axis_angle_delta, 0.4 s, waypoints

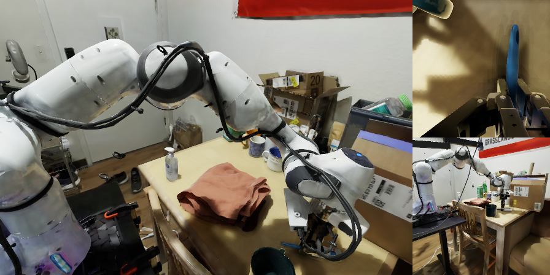R 596 -346 16, -6 7 -100, 74 68 0, 11. Camera 124 -474 597, 51 71 -48, 82 -57 3

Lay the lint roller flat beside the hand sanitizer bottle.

position: -0.5 1.0 11.6; rotation: 0.18 0.22 0.96 1.9; gripper: 0.0
